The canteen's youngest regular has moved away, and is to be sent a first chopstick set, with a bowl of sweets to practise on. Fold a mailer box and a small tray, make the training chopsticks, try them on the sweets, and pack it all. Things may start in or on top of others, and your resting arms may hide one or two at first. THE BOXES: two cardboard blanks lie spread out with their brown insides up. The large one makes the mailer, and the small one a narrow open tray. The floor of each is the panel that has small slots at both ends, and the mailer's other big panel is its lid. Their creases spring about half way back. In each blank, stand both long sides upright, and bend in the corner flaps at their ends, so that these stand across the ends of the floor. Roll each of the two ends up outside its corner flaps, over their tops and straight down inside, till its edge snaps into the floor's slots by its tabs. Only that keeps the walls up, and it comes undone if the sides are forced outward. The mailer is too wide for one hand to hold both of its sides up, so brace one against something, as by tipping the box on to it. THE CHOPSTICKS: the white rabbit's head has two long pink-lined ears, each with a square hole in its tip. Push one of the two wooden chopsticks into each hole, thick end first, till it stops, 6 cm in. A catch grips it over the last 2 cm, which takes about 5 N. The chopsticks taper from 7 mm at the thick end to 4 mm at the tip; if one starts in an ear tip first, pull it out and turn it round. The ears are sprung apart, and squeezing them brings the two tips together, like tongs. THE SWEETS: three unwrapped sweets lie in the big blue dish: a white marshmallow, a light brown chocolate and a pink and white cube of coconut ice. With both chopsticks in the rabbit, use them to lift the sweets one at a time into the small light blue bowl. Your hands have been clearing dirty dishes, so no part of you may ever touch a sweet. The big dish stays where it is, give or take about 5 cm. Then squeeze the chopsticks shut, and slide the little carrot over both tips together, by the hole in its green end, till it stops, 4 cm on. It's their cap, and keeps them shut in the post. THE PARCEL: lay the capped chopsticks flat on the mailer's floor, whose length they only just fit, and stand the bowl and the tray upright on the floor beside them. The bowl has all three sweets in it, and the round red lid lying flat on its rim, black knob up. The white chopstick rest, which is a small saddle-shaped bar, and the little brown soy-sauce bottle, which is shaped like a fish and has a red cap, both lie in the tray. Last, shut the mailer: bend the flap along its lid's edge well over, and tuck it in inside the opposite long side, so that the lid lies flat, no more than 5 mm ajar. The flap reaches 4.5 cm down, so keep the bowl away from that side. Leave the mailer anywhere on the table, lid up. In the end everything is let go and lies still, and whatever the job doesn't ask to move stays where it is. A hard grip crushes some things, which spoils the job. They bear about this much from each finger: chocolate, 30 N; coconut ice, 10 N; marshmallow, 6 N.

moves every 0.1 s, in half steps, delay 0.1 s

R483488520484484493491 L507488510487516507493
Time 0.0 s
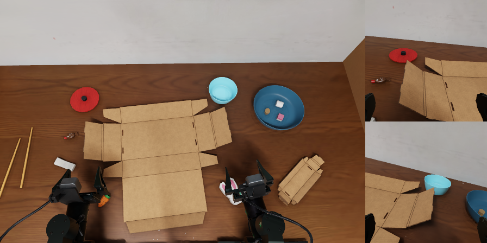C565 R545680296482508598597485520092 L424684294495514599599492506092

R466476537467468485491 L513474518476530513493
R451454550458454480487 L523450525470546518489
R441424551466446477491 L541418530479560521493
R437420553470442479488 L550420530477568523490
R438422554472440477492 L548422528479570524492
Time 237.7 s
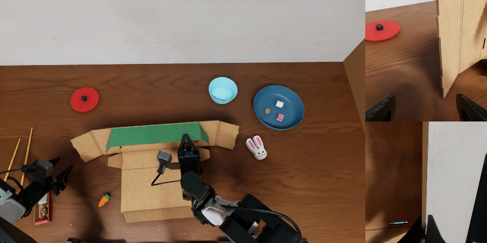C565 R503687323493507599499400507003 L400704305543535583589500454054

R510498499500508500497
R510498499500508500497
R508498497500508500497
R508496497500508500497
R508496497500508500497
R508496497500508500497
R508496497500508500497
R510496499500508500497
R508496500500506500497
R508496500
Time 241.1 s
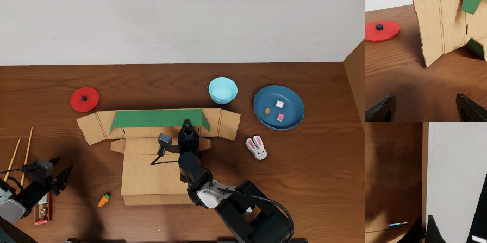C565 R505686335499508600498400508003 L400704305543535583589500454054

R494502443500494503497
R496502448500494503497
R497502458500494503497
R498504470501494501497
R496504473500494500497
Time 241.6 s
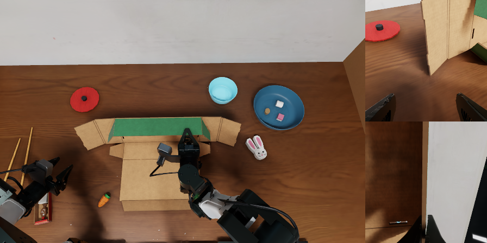C565 R505686327499507600499400507003 L400704305543535583589500454054

R496504473500494500497
R497504472499494501497
R497504472499492501497
R497506472499492501497
R496506473500494500497
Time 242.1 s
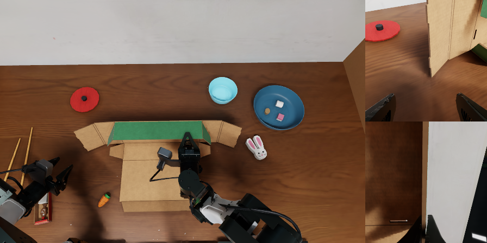C565 R505685324499507600499400507003 L400704305543535583589500454054

R494508480500494500497
R496508484500494500497
R496508490497492500497
R496508490497492500497
R496506490499492501497
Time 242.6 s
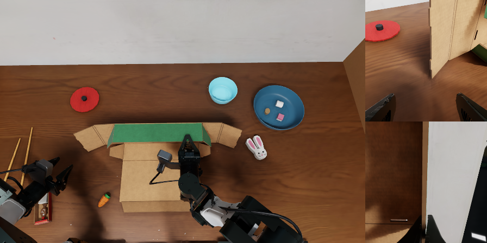C565 R505685322499506600499400506003 L400704305543535583589500454054

R496508490499492501497
R496508490499492501497
R496508490499492501497
R496508490497492500497
R496508490499492501497
R496506490499492501497
R496508490499492501497
R494508492500492500497
R496508490500492500497
R494508492497492500497
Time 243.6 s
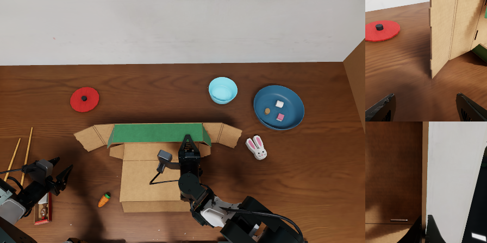C565 R505685322499506600499400506003 L399704305543535583589500454054

R494508492497492500497
R494506492499492501497
R493506493499492501497
R493508493499492501497
R493506493500492500497
R493508493500492500497
R493508493499492501497
R493508493499492501497
R493508493499492501497
R493508493499492501497
R494508486499492501497
R494508480499492501497
R494508480499492501497
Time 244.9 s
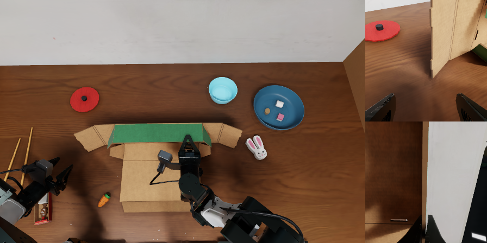C565 R505685321499506600499400506003 L399704305543535583589500454054

R494508483497492500497
R493508487497492500497
R494508489499492501497
R494508489500492500497
R494508489500492500497
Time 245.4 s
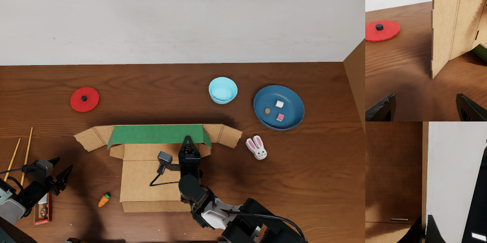C565 R505685321499507600499400507003 L399704305543535583589500454054

R493508490497492500497
R493508490497494500497
R494508492499494501497
R494508492500494500497
R493508493500492500497
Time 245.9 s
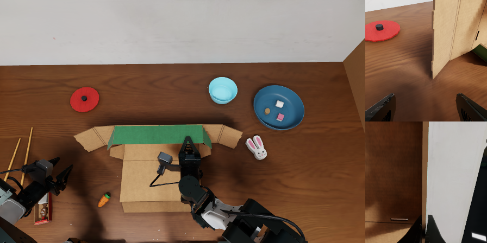C565 R505685320499507600499400507003 L399704305543535583589500454054

R494508492499492501497
R493508493499492501497
R493508493499492501497
R493508493499492501497
R493508493499492501497
R493508493499492501497
R493508493499492501497
R496508493499494499497
R494508494
R496506496
R496506496
R496506496
R496506496
R496506496
R496506496
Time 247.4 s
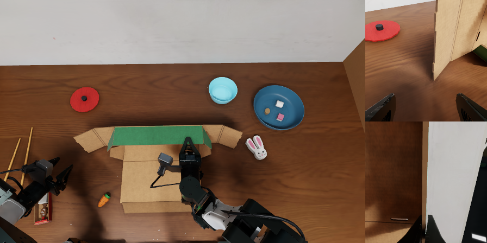C565 R505686320498506600499400506003 L399704305543535583589500454054

R494506497
R494506497
R496506499
R496504499 L499500530500508500490
R496504499 L497502559500516500490
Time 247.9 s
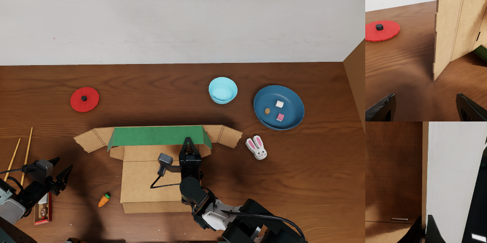C565 R505686320498506600500400506003 L399704305544535583588500453052

R494506497 L495500551500512500495
R496504499 L499500550500510500495
R496506499 L502500555499510499495
R496504499 L503500565499510499500
R496506499 L504502561496506499500
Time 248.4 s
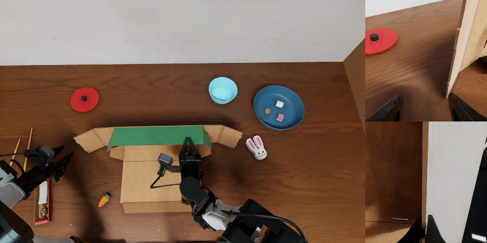C565 R505686320498506600500400506003 L399704317552534578583501445041

R494504497 L509504551496504499500
R496504499 L510506547494504497500
R496504499 L523506525493506499500
R496504499 L531506508494506500500
R494504497 L541504493496508501513
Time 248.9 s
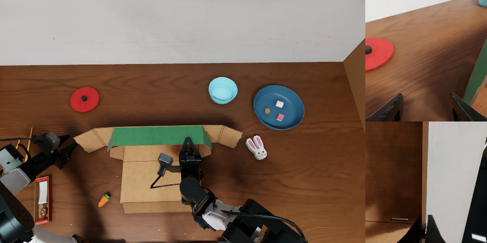C565 R505686320498506600500400506003 L403704326557534575579500439041

R496504499 L549504481496508501513
R496504499 L556504472496510501506
R496504499 L561500467499512501500
R496504499 L562496466500514503507
R496504499 L565494463501518501507
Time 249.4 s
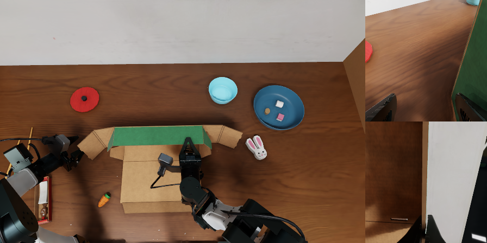C565 R505686319498506600500400506003 L412706323562535570575498434055

R496504499 L564492462503520503500
R496504499 L561492459506520503500
R496504499 L564492459507520501500
R496504499 L565492460507520501500
R496504499 L568492463506516500500
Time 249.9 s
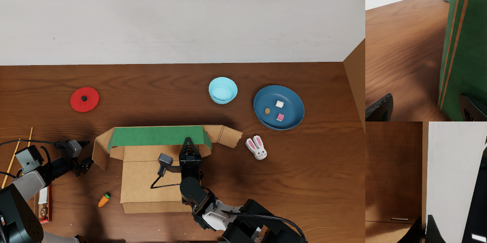C565 R505686319498506600500400506003 L423706317569537562568497426059

R496504499 L569492467506514500500
R496504499 L569492470501512499500
R496504499 L569496470496508496500
R496504499 L545496477496504496500
R496504499 L538500479493498496500
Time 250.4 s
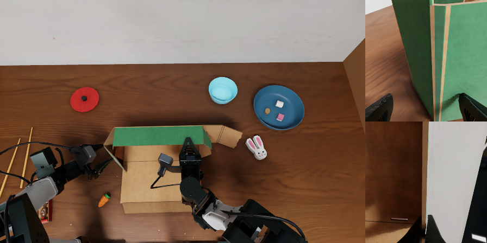C565 R505686319498506600500400506003 L435705313575535557560502420059

R496504499 L535502482494494497500
R496504499 L540502480493494499500
R496504499 L525506483489494497500
R497504500 L518508487489492497500
R497504500 L517508489492490500500
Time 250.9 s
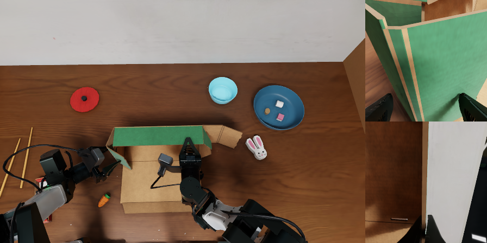C565 R505686319498506600499400506003 L442704311575533557560502420059

R496504499 L521506487493492501500
R497504500 L518506487492492500500
R497504500 L521506484493494499500
R496504499 L523506483494494497500
R497504500 L521506484494496497500
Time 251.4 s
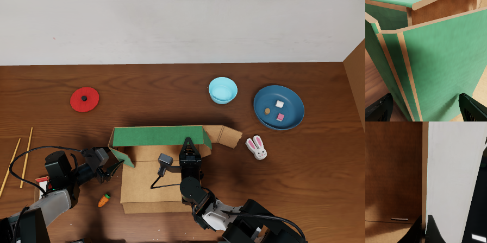C565 R505686319498506600499400506003 L445704311572535560563502423060

R497504500 L516506484494498497500
R497504500 L511506486494500497500
R496504499 L510506484
R497504500 L510506484
R497504500 L510506484
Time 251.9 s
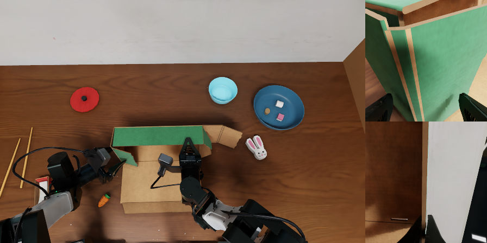C565 R505686319498506600499400506003 L446704311572534561564500424060

R497504500 L510506484
R496504499 L508506486
R496504499 L510506484
R497504500 L510506484
R497504500 L508506486
R497504500 L510506484
R497502500 L510506484
R497504500 L508506486
R497502500 L510506484
R497502500 L510506484
R497502500 L508506486
R497502500 L508506486
L510506484
L510506484
R497502500 L510506484
R497502500 L508506486
R497502500 L508506486
L507504487
L507504487
R497502500 L507504487
L510504493497484500500
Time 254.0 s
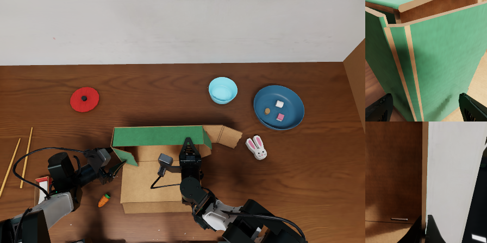C565 R505686319498506600499400506003 L446704311572535561565500424060

R497502500 L511504497497466500500
R497502500 L510504504493452496500
L506506508489444492500
R497502500 L503506511489442492494
R497502500 L500506514490440490494
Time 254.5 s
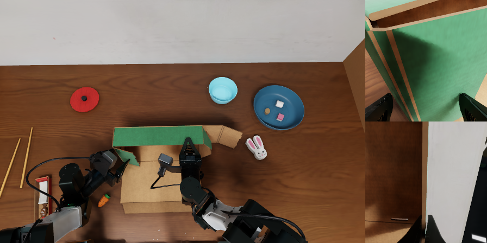C565 R505686319498506600499400506003 L448704312554535577581505441059

R497502500 L497506517491440492500
R497502500 L494508517493442490500
R494502500 L489506520494440492500
R494502500 L483506523496440493500
R494502500 L477506526497438494500
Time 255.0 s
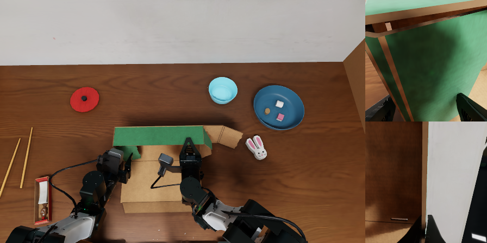C565 R506686319498506600499400506003 L449705314525536590596502473055

R494502500 L473502533497436494500
R494502500 L462496541500450497485
R494502500 L451490550504464496485
R494504500501498501497 L458488543506478497483
R496504499504498501497 L468486535506486500489
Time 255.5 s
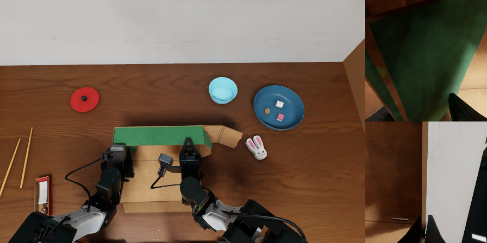C565 R505686319498506600500400506003 L447707318502539592600501497038

R497506497506498500497 L475484528506490500485
R500508497508500500497 L477482526506492500489
R501508499508502500497 L482482524506492500495
R501508499507502499497 L486482523506494500500
R503506500 L489482523507494501500
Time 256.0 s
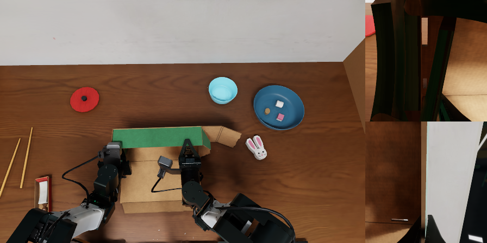C565 R504686318496501600500400501003 L444707320500539592600500500020

R504504501 L489482523507494501500
R504504501 L489482523507494501500
R504504501 L490482521507494501500
R504504501 L490482521507494501500
R504504501 L490482521507494501500
R504504501 L490482521507494501500
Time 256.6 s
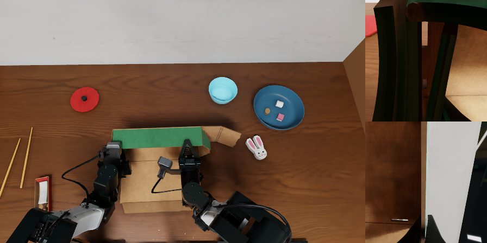C565 R504686318496500600500400500003 L444707320500539592600500500020

R504504501 L490482521507494501500
R504504501 L490484518506494500500
R504502501 L492488511
R504504501 L493496504
R504502501 L492498503
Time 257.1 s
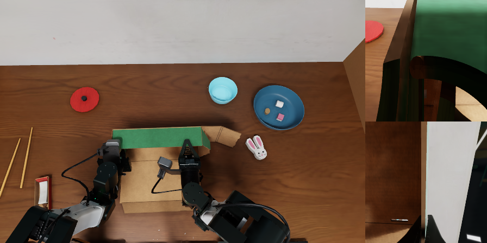C565 R504686318495500600500400500003 L444706322499537593600499501020

R504502501 L492498503
R504502501 L493498501
R504502501 L493498501
R504502501 L492498503
R504502501 L492498503
R504502501 L493498501
R504502501 L493498501
R504502501 L493498501
R504502501 L493498501
R504502501 L493498501
R504502501 L493498501
R504502501 L493498501
R504502501 L493498501
R504502501 L493500501
R504502501 L494500500
R504502501 L494500500
R504502501 L496500499
R504502501 L496500499500498503479
R504502501 L496500499500498503479
R504502501 L501500499499502501492
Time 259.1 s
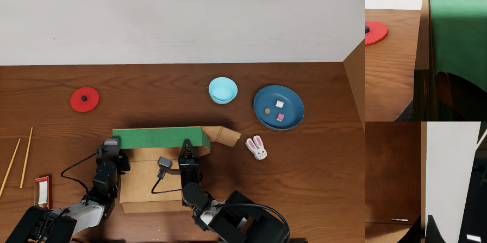C565 R504686318495500600500400500003 L442705323497537593600500504009

R504502501 L504502499500502500492
R504502501 L504500499500502500492
R504502501 L504502499
R504502501 L504502499
R504502501 L504502499
R504502501 L504502499
R504502501 L504502499
R504502501 L504502499
R504502501 L504502499
R504502501 L504502499
R504502501 L504502499
R504502501
R504502501
R504502501
R504502501500502500517
R504502501500502500517
R504500501500502500512
R504488501503502506500
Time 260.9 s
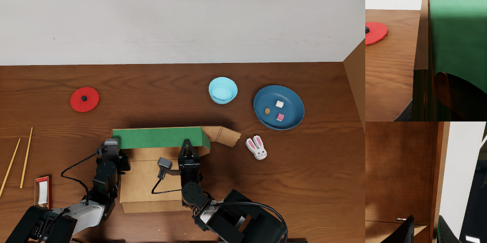C565 R504688318495501600497400501020 L442705323497536593600500503009

R504488501503502506500
R504488501503502506500
R504488501503502506520
R504486501503502506520
R503482503504502507510
R503482503506502508500
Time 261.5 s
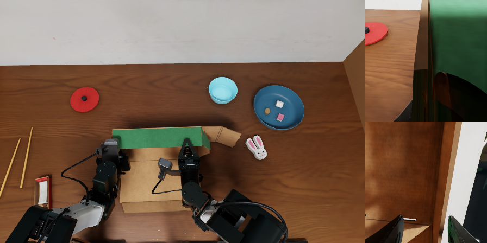C565 R504689318495503600496400502039 L442705323497536593600500503009

R503480503506502508500
R503480503506502508500
R504480482490504507500
R504478459476504507500
R510460445472504517500
R511462443472506523500 L499502499
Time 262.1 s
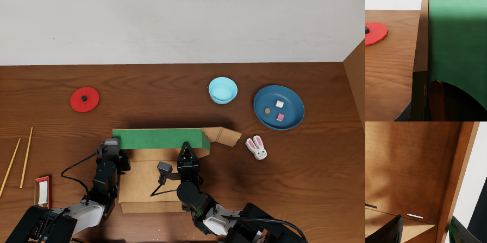C565 R504691313495516599487402516041 L442705323497536593600500503009

R535458456470510547500
R555456467471514569500 L499502499
R561434481473518595500
R561430490472518605500
R554436491471514603500
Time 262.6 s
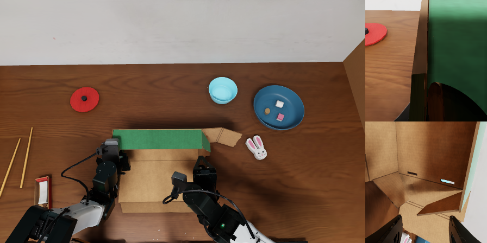C565 R518693302496546588502412547041 L442705323497536593600500503009

R545438491471508603500
R544452498476504600506
R545464503483502599506
R547488510492498596500
R548516511497494593500
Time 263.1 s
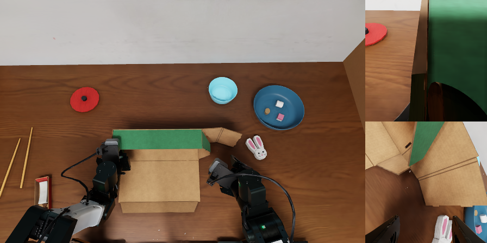C565 R539691301483559579556440557046 L442705323497536593600500503009

R548536511499492592509
R547548510497492591509
R551542511499494589500
R558536513500498588500
R531508508506496562500
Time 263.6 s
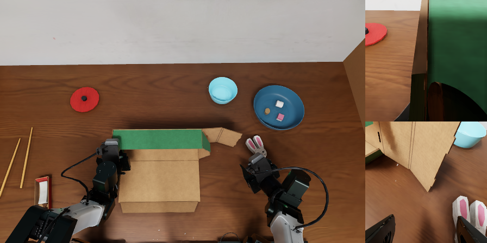C565 R558706305461549578584485551055 L442705323497536593600500503009

R510474510514492534500
R506450517520492511500
R513456518517496503500
R517464520514500500500
R518468518513502499500
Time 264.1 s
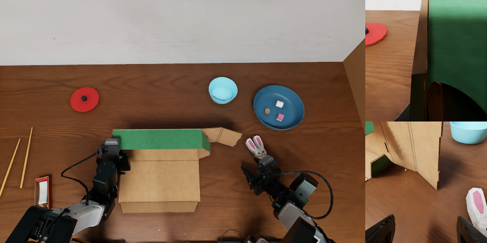C565 R558709304449540577584504554055 L442705323497536593600500503009

R518470518511502497500
R520472517511502497500
R520472517510502496500
R520472517510502496500
R520472517510504496500
R521470518510504496500
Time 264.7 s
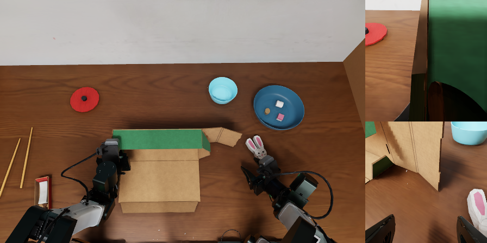C565 R558709304449539576584505554055 L442705323497536593600500503009

R521472518510504496500
R521470518511502494500
R521470518510502496500
R521470518511502494500
R521470518511502494500
R521472518511502494500
R521470518511502494500
R521470518511504494500
R521470518511504494500
R520472517511502494500
R520472517511502494500
R521472518511504494500
R520472517511502494500
R521472547513498496492
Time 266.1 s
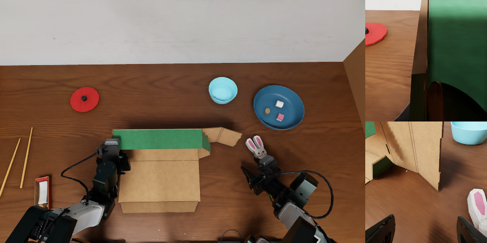C565 R558708305449539576584505554055 L442705323497536593600500503009

R523472576514494497492
R520472593514492500489
R514474593513492501493
R509474585508496503500
R506474579507498501500
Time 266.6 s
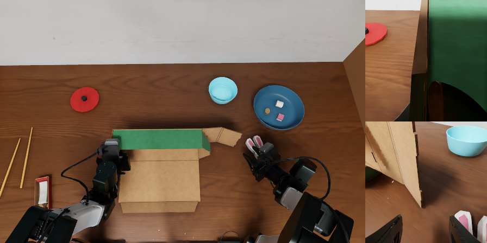C565 R559708317444536575581502559041 L442705323497536593600500503009

R507472575506498500500
R507474575
R502474564506500497505
R496476550506498497505
R486474528508496497500
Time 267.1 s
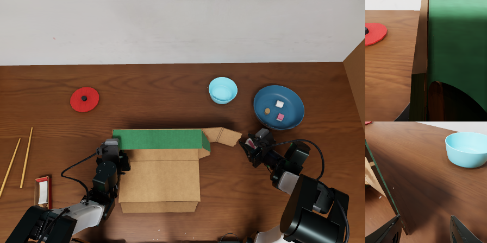C565 R556708328440535572577503563044 L442705323497536593600500503009

R477476511508494497500
R467478496507494499509
R460478486507492499509
R456476479507492499500
R459466482511492497500
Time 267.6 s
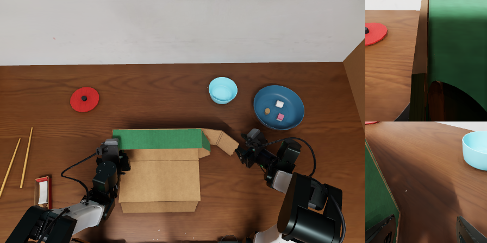C565 R549710326435536567573505568053 L442705323497536593600500503009

R459466482511490497506
R460468480511488497506
R459470479511486497500
R459470476511482497500
R453472476511482497500
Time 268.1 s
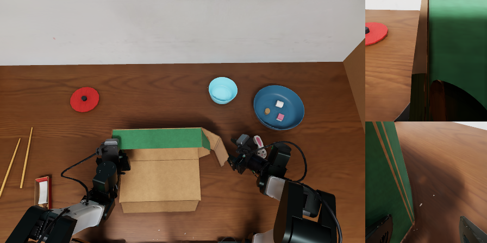C565 R539709320430537561567506574059 L442705323497536593600499504009

R450470479514484497500
R448470482513486499500
R448470487513490499500
R448470490511494500500
R449472492510496501500
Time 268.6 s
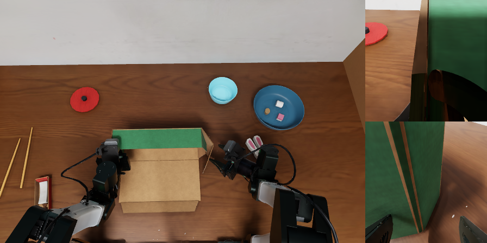C565 R528709314423537553558503582059 L442705323497536593600499504009

R456474496506502503500
R463476500504508501500
R473476504504512501500
R487474510506512503500
R492474514506512503500
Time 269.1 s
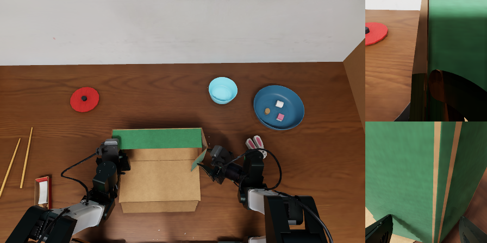C565 R518709310422536551555502583059 L442705323497536593600499503009

R492474514507512501500
R490474513507510501500
R489472511507510501500
R486472509508508503500
R483470509508508503500
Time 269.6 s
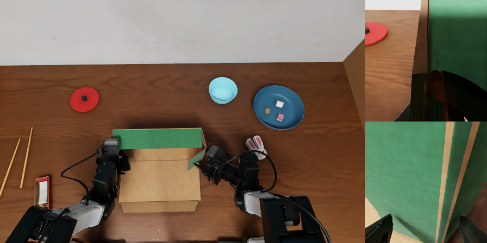C565 R515709310425538554559502581059 L442705323497536593600500503009

R489470509509506506500
R493470510509504506500
R496470510509502506500
R496470510509502506500
R496470510510502504500
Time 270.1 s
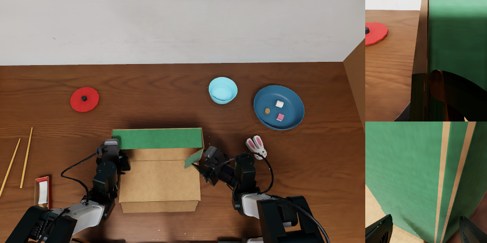C565 R514709310426538556561502579059 L442705323497536593600500503009

R497472508510500504500
R497472508510500504500
R497472508510500504500
R497472508510500504500
R497472508510500504500
R497470508510500504500
R497474508507500504500
